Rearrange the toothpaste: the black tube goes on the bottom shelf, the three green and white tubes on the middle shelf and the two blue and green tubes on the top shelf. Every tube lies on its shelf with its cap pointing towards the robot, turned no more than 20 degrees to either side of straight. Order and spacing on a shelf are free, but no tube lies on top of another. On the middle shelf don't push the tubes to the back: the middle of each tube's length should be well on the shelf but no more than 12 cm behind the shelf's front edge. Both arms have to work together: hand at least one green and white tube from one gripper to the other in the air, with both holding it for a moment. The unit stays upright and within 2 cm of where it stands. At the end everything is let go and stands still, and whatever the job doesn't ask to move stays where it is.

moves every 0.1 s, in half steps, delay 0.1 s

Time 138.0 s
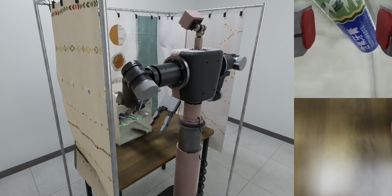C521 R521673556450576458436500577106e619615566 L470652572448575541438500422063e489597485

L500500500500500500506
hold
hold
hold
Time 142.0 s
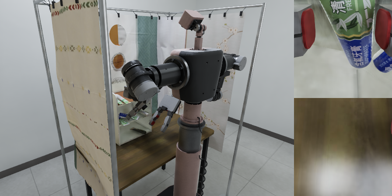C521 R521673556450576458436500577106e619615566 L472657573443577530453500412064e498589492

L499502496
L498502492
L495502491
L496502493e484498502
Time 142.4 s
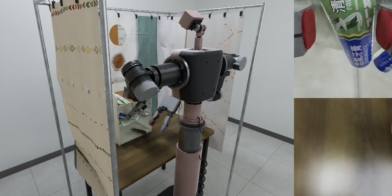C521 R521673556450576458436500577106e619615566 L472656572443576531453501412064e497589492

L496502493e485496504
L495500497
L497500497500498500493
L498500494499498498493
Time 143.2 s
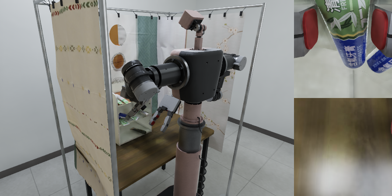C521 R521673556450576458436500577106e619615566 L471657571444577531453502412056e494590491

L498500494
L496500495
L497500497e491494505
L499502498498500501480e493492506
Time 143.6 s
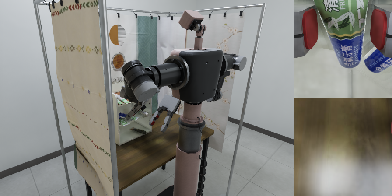C521 R521673556450576458436500577106e619615566 L470657570444577531453501412057e493591491

L498502501501500502480
L500504500500500500505
L501504498500500500506
L502502499
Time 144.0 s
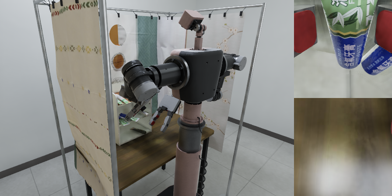C521 R521673556450576458436500577106e619615566 L470657569444577530453500412038e492590491

L500504500
L498504501500500500510
hold
L502500499
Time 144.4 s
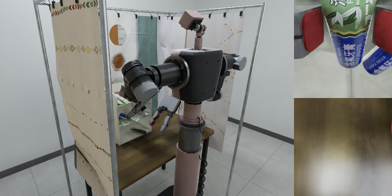C521 R521673556450576458436500577106e619615566 L470657569444577530453501412037e492590491

L502500501
L502500499500500500505
L500500500500500500505
L500500500500500500505
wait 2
L501500502500500500506
L500500500500500500505
hold
L500500500500500500505
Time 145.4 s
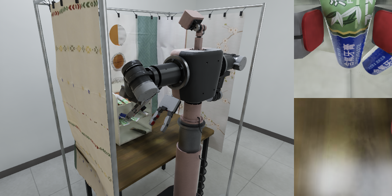C521 R521673556450576458436500577106e619615566 L470657569444577530453500412036e492590491

L500500500500500500507
hold
hold
hold
L500500500500500500505
hold
L500500500500500500505
L500500500500500500505
L500500500500500500505
L500500500500500500506
L500500500500500500505
L500500500500500500505
L500500500500500500505
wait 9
L500496500
L500492500
L502484499
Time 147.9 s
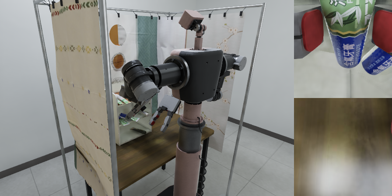C521 R521673556450576458436500577106e619615566 L470657568444577530453500412037e492590491

L506476498
L504482499
L510484497
L514480492
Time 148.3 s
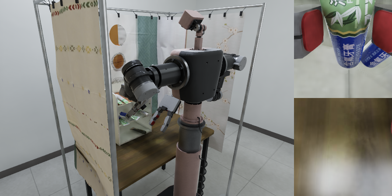C521 R521673556450576458436500577106e619615566 L471654568443577530454500411037e492589492

L517478493
L512486497
L504494499
Le495492505
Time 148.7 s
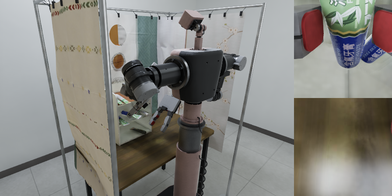C521 R521673556450576458436500577106e619615566 L473651566444577530454500411037e493588492

Le495492505
hold
hold
hold
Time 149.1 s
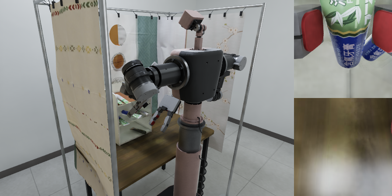C521 R521673556450576458436500577106e619615566 L474650567444577530453501412037e493587493

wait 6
L504500501498502499500e501498502
L517500502495510495500e494496502
L533498499490520492500e486496502
L548494499487530491500e480496501
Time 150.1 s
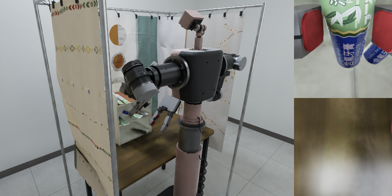C521 R521673556450576458436500577106e619615566 L476651567447579531448498415037e492587493

L560488498485540490500e474494503
L567480494485550490500e468492503
L570472491485558490500e465492501
L569466487486562494500e465490501
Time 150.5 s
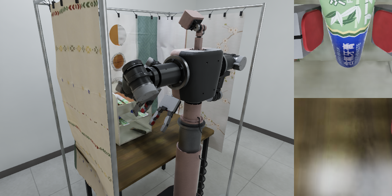C521 R521673556450576458436500577106e619615566 L490648565465587535422494437037e486585494

L568460482491564496500e465488501
L562458475494566502500e465488499
L550460470495564505500e467486501
L539464469496558507500e471486500
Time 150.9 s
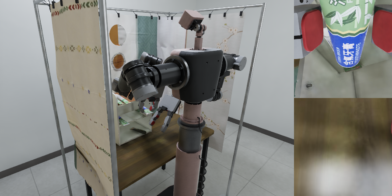C521 R521673556450576458436500577106e619615566 L504640561485590541402491482037e479583494

L529470471498548507500e477488500
L520478476500536506500e483492498
L508486485501520504500e489496499
L503494495501508502500e496498499
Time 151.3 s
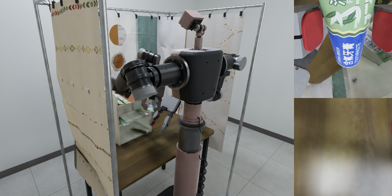C521 R521673556450576458436500577106e619615566 L510634555494590543402487514037e475581494

hold
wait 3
L502502499e499504498
L507506494499504496500e500514492
L511512489495510491500e500530484
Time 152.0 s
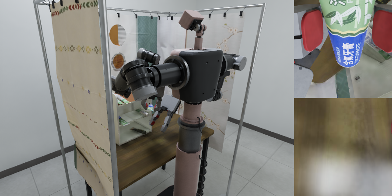C521 R521673556450576458436500577106e619615566 L510634554495590543402486517037e474582493

L514518484494512487500e500540477
L513524480494514487500e502548470
L508528475494516487500e505556464
L501532473496516486500e505560457
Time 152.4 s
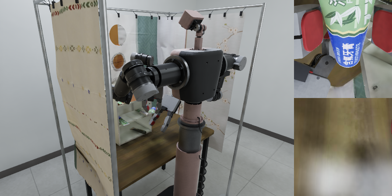C521 R521673556450576458436500577106e619615566 L513638551507591540404495528037e474590488

L492538471496514486500e505560451
L483542467497514490500e509558448
L477544463498512492500e510554445
L475546461496510495500e510546447
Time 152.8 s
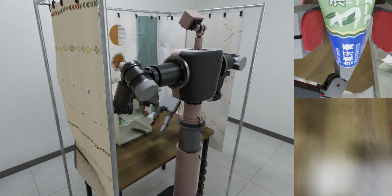C521 R521673556450576458436500577106e619615566 L511645545518591537408503540037e476601478

L473544462498508499500e512538451
L475540463498506501500e511532456
L481530470498504501500e508524467
L489518482e505512480
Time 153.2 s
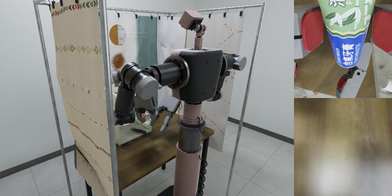C521 R521673556450576458436500577106e619615566 L506654537521592534411504546037e478609469

L496508493e502506491
hold
hold
hold
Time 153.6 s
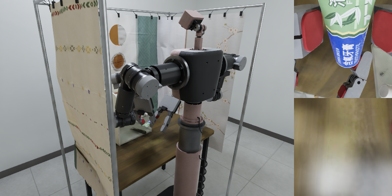C521 R521673556450576458436500577106e619615566 L505655535522592533411504546037e478610467

hold
L501502502500502500500e500500500
L506506509501506498500e503502497
L513514517503512495500e509506494
L517522524504516493500e514510490
L521528530506516490500e519512486
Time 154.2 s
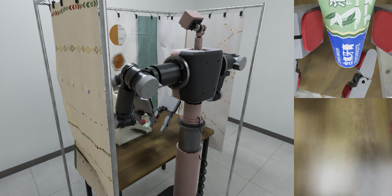C521 R521673556450576458436500577106e619615566 L506657538526591533415505552037e479611466

L521536532508518490500e522514483
L521544532510520491500e524514481
L519552530510518491500e526514481
L515558525510516491500e528512480
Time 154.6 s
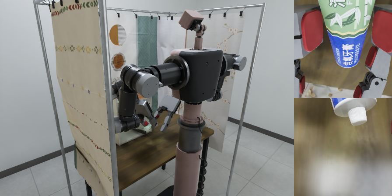C521 R521673556450576458436500577106e619615566 L510665545536586535423506564037e484614463

L512562522512516492500e528512480
L511566516511514495500e525510479
L508566508509510495500e522508482
L507560502508508498500e521508484
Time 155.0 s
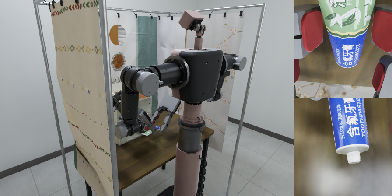C521 R521673556450576458436500577106e619615566 L512678550544581538432503573037e489616459

L506554498506508498500e517506487
L505542496504506499500e512504492
L503524497e509502494
L502508499e503502497
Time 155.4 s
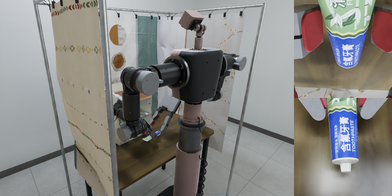C521 R521673556450576458436500577106e619615566 L513688550547580539435501576037e492617457

hold
hold
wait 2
R498512501500498500500
R496522501500496500500
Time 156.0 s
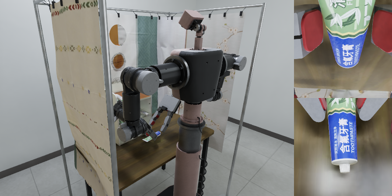C521 R521673556450576458435500576106e619614566 L513689550547579539435501576037e492617457

R496524499
R498516499500498500500
R498514499501496502500
R496516501
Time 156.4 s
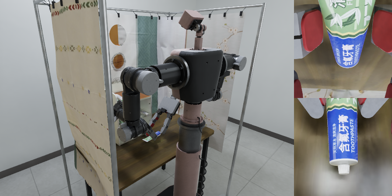C521 R520677556451576457434500575106e619614566 L513689550547579539435501576037e492617457

R498518501498498501500
R498514499
R499512498500498500500
R499508498
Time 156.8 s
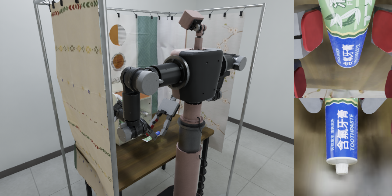C521 R520681556451575456432500574106e618614567 L513689550547579539435501576037e492617457

R498508501
R498510501
R500508500
R500508500500498500500
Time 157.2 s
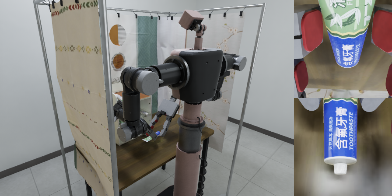C521 R519682556451575456432499573106e618614567 L513689550547579539435501576037e492617457

R498508501
R498508501
R500506500
R500506500
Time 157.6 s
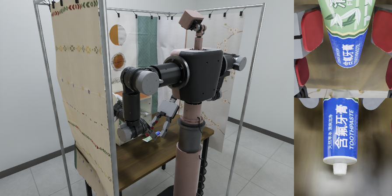C521 R519684555451575455431499573106e618614567 L513689550547579539435501576037e492617457

R500504500
R499504498
R500506500
R500506500
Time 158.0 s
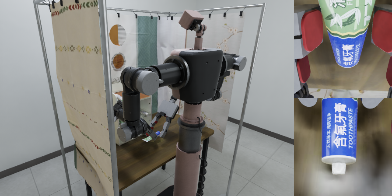C521 R519685556451575455431499573106e618614567 L513689550547579539435501576037e492617457

R500504500
R500504500
R500504500
R500504500
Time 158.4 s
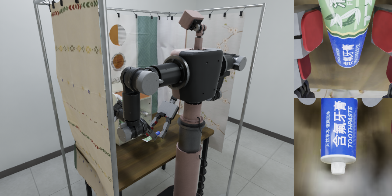C521 R519686556451575455431499573106e618614567 L513689550547579539435501576037e492617457

R500506500
R500506500
hold
hold
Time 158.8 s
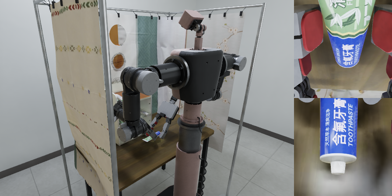C521 R519687556451575455431499573106e618614567 L513689550547579539435501576037e492617457

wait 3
R502502501
R502504501498498501500
R502506501
R503506503
R502504501
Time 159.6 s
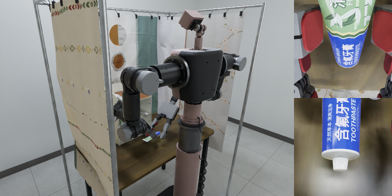C521 R520688556452575454431500572106e618614568 L513689550547579539435501576037e492617457

R502504501500500500460
R502504501498500501460
R502504501498500501472
R502504501500500500465
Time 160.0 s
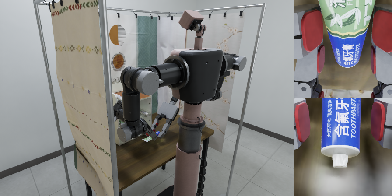C521 R520689556452574454431500572053e618614568 L513689550547579539435501576037e492617457

R502502501
R501502504501500502507
hold
hold
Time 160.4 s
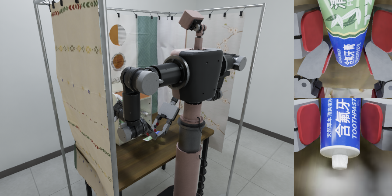C521 R520689557451574454431499572032e619614568 L514688550547579539436500576037e493617457

R500500500500500500505
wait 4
R499502498
hold
R499502498
R498502499
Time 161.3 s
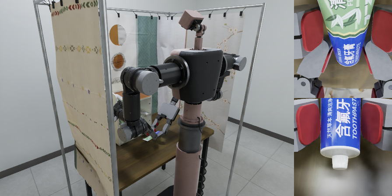C521 R520689557451574454431499572032e619615568 L514688550547579539435500576037e493617457

R498502499
hold
hold
hold
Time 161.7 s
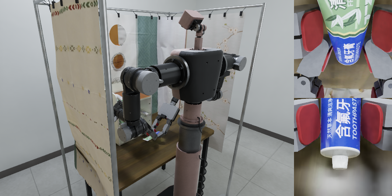C521 R520690556451574454431499572032e619615568 L514688550547579539435500576037e493617457

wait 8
L499498498
L497494497
L492490494500500500540
L492486492500500500540
L490484492500500500540
L490484492500500500533
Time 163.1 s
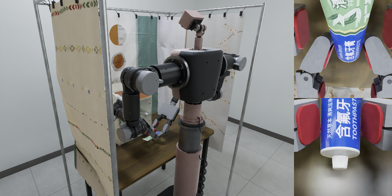C521 R520690556451574454431499572032e619615568 L513686549547579539436501577082e492617456

L490486492500500500516
L492488494
L493490496
L495490495
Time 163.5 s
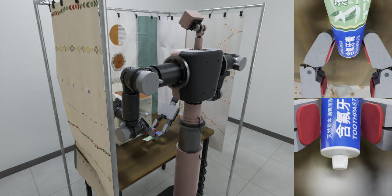C521 R520690556451574454431499572032e619615568 L511684547547579539436501577106e490617456

L495490495
L495490495
L495492495
L495494497
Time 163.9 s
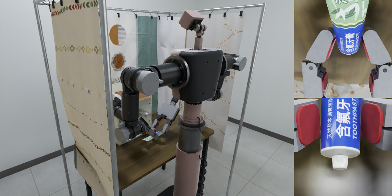C521 R520690556451574454431499572032e619615568 L510682546547579539436501577106e489617456

L495494497
L495494497
L497494497
L498494499
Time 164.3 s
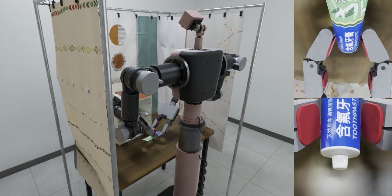C521 R520690556451574454431499572032e619615568 L509681546547579539436501577106e489617456

L498496499
L498496499
L497496497
L498496499
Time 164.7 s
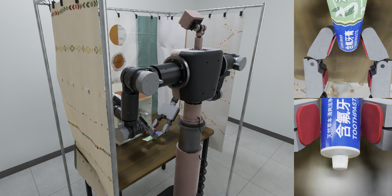C521 R520690556451574454431499572032e619615568 L509680545547579539436501577106e488617456

L498496499
L498496499
L498496499
L497496497
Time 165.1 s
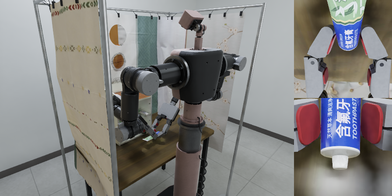C521 R520690556451574454431499572032e619615568 L508679545547579539436501577106e488617456

L497496497
L498496499
L498496499
hold
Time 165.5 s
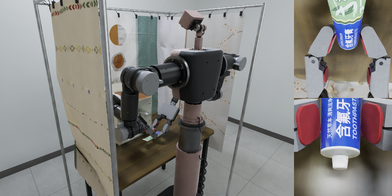C521 R520690556451574454431499572032e619615568 L508678544547579539436501577106e487617455

hold
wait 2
L502498499e501500498
L503492503e501500502
L506484507499498498500e496498507
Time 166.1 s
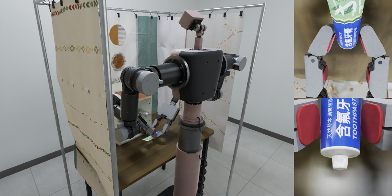C521 R520690556451574454431499572032e619615568 L507678544547579539435501576106e487617456

L508478512497494497500e492496510
L510472514496494495500e490494515
L512464515496494495500e489492520
L515458517495494495500e486488525
